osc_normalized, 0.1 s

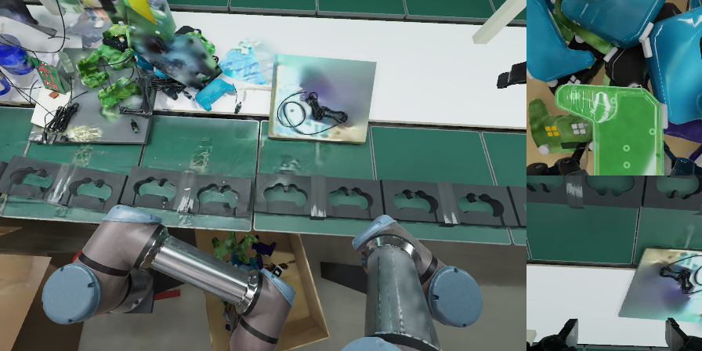R 373 -458 1180, 50 0 -87, 1 100 0, 88. L -54 -30 132, 0 0 -100, 93 37 0, 73. Camera 78 4 1507, 33 0 -94, 1 -100 1

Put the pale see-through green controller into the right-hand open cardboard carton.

[0.000, 0.000, 0.000, 0.000, 0.000, 0.000, -1.00, 0.005, -0.015, -0.026, 0.000, 0.000, 0.000, 0.23]
